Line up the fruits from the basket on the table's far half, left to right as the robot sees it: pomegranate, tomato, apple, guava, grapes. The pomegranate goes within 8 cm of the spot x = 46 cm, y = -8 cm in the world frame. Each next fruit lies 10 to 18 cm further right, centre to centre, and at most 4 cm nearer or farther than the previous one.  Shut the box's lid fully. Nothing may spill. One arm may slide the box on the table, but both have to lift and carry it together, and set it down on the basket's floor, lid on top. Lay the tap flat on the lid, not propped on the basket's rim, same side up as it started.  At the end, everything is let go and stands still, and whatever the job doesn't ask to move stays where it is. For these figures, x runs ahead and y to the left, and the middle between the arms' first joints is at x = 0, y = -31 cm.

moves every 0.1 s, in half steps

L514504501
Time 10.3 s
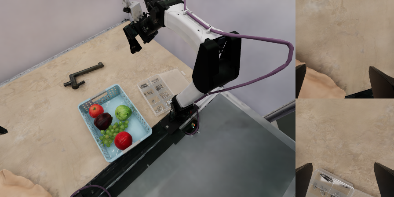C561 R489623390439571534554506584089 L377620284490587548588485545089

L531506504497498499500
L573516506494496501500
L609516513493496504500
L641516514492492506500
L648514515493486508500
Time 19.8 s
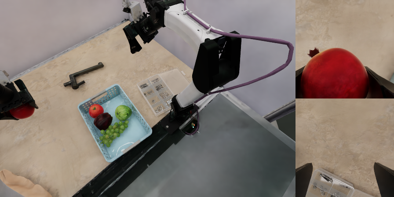C561 R489623390439571534554506584089 L377640315483597519579502561070

L396582512495514496490
L413602512495512496490
L430616517498510496490
L435622523502508499490
L455612522504506500490
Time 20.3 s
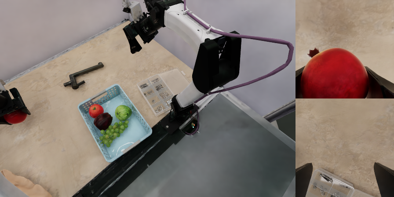C561 R489623390439571534554506584089 L361657316485598515581503558070

L474606516504504500490
R486504499500494500500 L491584509
R471508497501490502500 L497564511
R432518495502474504492 L497544511
R393526493503458505492 L499536507
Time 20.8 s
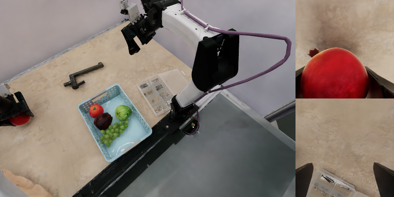C561 R485625389438573530550507586084 L358665317484597518582503557070

R357532494505444509487 L503534501500502496519
R334526495509434513492 L504534498498502496519
R322510501513430520487 L505534497498502496516
R314498503518428525492 L504532495
R312498500517428527487 L504512495
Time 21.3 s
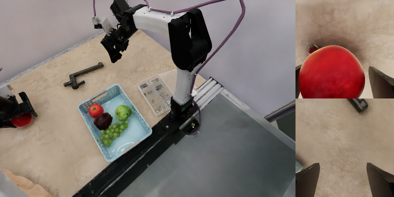C561 R457637387431573503515510598067 L359668317485597517582502557088

R316502493514426527492 L502486499
R317506488511424526487 L499442503
R321508486509424525492 L499406503
R338510477506428520488 L497374504
R357514469502430517493 L500364500
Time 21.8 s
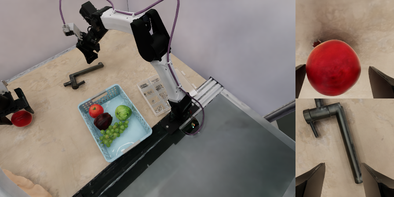C561 R422644389428565478473503596049 L357659319485597519583502556088

R400508465499444512493 L508386489
R435502462497456508500 L513414482495500496500
R479496461494470501500 L517452477493500495500
R497486468492480502500 L517474480492500493500
R503484471492486502500 L512486485493500495500
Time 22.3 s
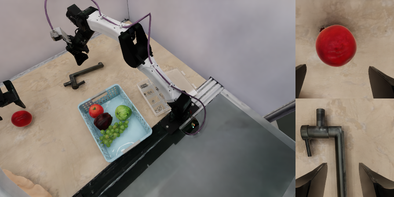C561 R410646388432564465455500589045 L358648318485597519583502556088

R502486474492490502500 L506486490
R498486479494492505500 L503484494
R495486482495492507500 L503482496
R494488485496494505500 L502482499
R496490488497496504500 L500486500
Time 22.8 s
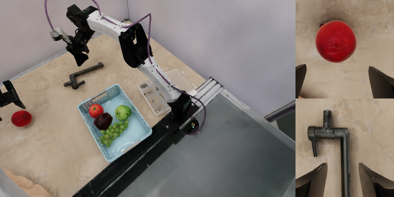C561 R411645386432563461452502588045 L359646318487598517583502556088

R496494493 L502492499
R497498495
hold
hold
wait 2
R505504506
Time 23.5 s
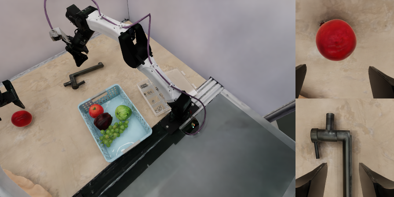C561 R410645384432562460451503587045 L359646317487598517583502556088

R510506511
R521512523503498501500
R531512538
R519524533504496503500
R512542527
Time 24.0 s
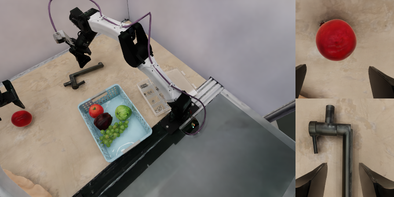C561 R413649386433562459449502586045 L359646317487598517583502556088

R491556509
R474576493
R466586486
R453584480
R458576479
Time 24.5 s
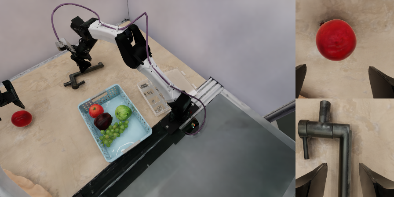C561 R409659384434562458447501585045 L359646317487598517583502556088

R464566487
R473558496499506498500
R477556503499508498500
R487550505500508496500
R494544505499508494500
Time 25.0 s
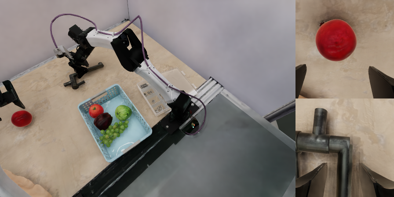C561 R403666382432560457447500585045 L359646317487598517583501556088

R498534505499506494500
R502528508499506494500
R502526508501506493500
R504526507501506493500
R504526507501506493500
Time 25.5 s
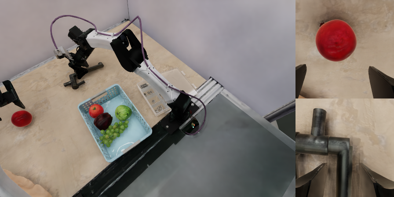C561 R403667382432560458447500585045 L359646318487598517583501556088

R504524507499506494500
R505518504499504494500
R504512503
R504508503
R504508503
R504508503
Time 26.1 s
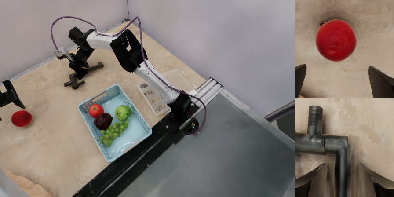C561 R403669382432561459449501586045 L359646317487598517583501556088

R504508503
R505508502
R504508500
R506508499
R506508499
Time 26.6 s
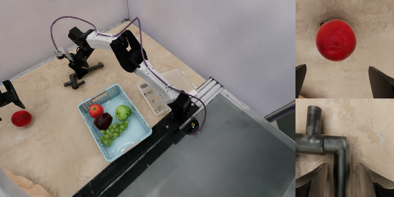C561 R403669382432561459449501586045 L359646317487598517583501556088

R506508499
R506508499
R504508500
R504508500
R504506500501500497460
R504506500501502497460
R505506497499500498468
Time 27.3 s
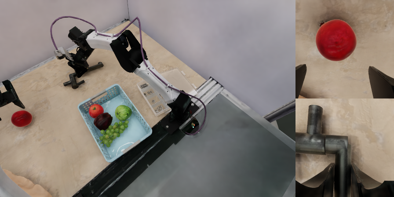C561 R403669383432562460449500586022 L359646318487598517583501556088

R507506496499500498479
R506506495499500498479
R506506495499500498479
R514490501
R523474506
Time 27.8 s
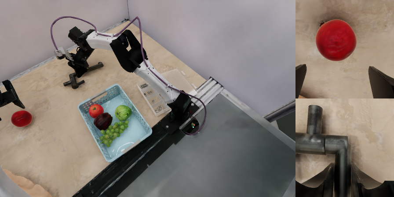C561 R402669383432561460449500586022 L359646318487598517583501556088

R537450514
R547426520
R563396530
R573368540
R572342546
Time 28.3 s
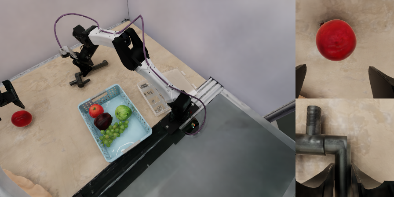C561 R412669385438566458450508586022 L359646318487598517583501556088

R559318548503500514490
R531312538509496525490
R503312523511492533490
R487344505509490534490
R481370494506490533490
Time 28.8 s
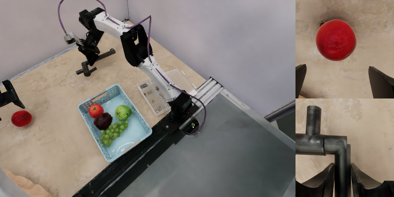C561 R422656393441570460453511588022 L359646318487598517583501556088

R477396492505492531490
R474406493505492531490
R472404494506492533490
R468394499507492535490
R468396499507494535490
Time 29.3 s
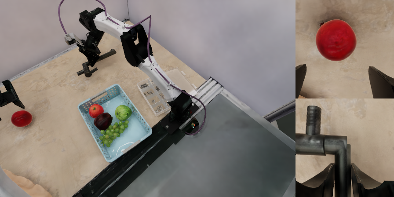C561 R423656392441570459452511587022 L359646318487598517583501556088

R468396499506494533490
R474412493503494528490
R482428491500494522490
R490450489499496514490
R495474491497498508490
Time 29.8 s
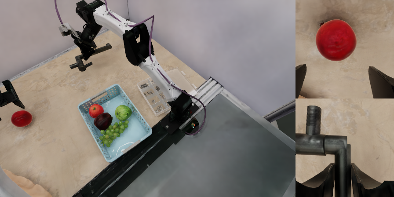C561 R419644392433563459449502586022 L359646318487598517583501556088

R499496494
R500512500
R503520501
R503522501
R503522501
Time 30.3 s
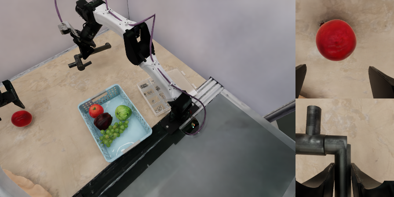C561 R419642391433561459449502586022 L359646318487598517583501556088

R503514501
R501508502
R501508502
R501504502
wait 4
R512504510501506497490
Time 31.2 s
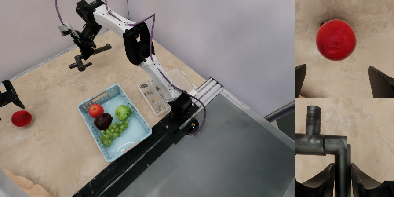C561 R419644391433561458449502586022 L359646318487598517583501556088

R521506518501512497490
R553508540501528497490
R576496566505542502490
R600486599509558504490
R604476624515566508490
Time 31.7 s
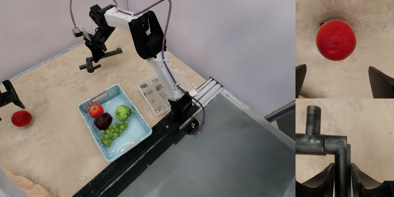C561 R433649395430563467465510593022 L359646318487598517583501556088

R601482632516570509490
R601496628514570506490
R601506619511570503490
R603508618510570502490
R608506619510570502490
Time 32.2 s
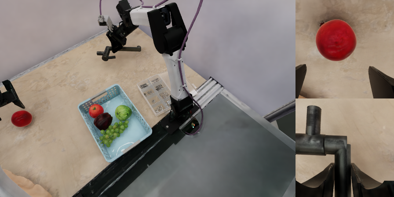C561 R455650413423564500506507600022 L359646318487598517583501556088

R612500622512572501490
R615498625514572501490
R617498624513572500490
R612502617513568500490
R608506615513566500490
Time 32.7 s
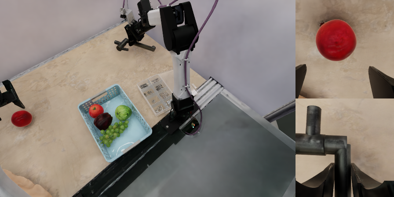C561 R478654431430565530545507589022 L359646318487598517583501556088

R582526592513552500490
R559546573513540500490
R532566551512526498490
R515582542511518499490
R508586537510512497490
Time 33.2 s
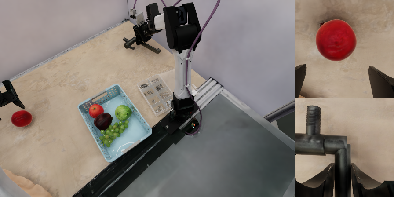C561 R487660437436564544560505580022 L359646318487598517583501556088

R506586533507510496490
R507568530507508496490
R505550531510508497490
R505532531510508497490
R504526529510508497490
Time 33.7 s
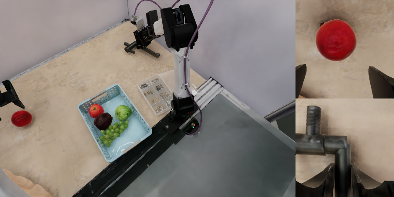C561 R487667438437563544560504580022 L359646318487598517583501556088

R506528524507508496490
R506530524505508497490
R507530521504508495523
R508530520504508495523
R507528517504506495522
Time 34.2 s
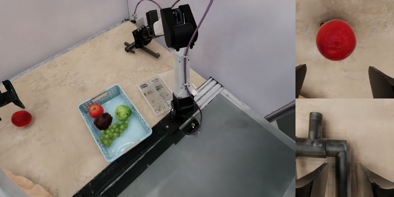C561 R486666441436560548561501579042 L359646318487598517583501556088

R511534508499506494500
R512514496492504493500
R511484490492504493500
R506438490494502497500
R504404491
